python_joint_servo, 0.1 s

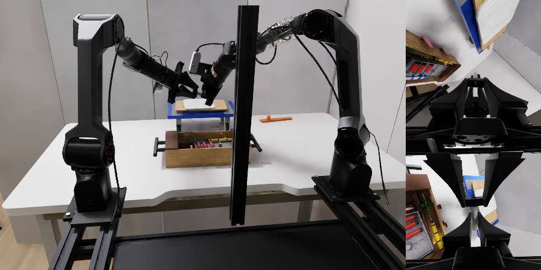R joints 47 106 -75 -44 28 -2, 387 7 186, 66 27 -70, 75 -24 61, 10. L joints -12 111 -75 -71 56 -25, 390 44 196, 15 -84 -52, 76 -24 60, 32. Camera -617 126 475, 91 -10 -40, -11 -99 0
right.servo_j([0.824, 1.847, -1.316, -0.776, 0.488, -0.037])
right.gripper.move(0.010)
left.servo_j([-0.215, 1.934, -1.312, -1.242, 0.977, -0.440])
left.gripper.move(0.032)

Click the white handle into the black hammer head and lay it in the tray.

right.servo_j([0.822, 1.853, -1.324, -0.777, 0.514, -0.032])
right.gripper.move(0.000)
left.servo_j([-0.212, 1.928, -1.307, -1.235, 0.977, -0.442])
left.gripper.move(0.000)
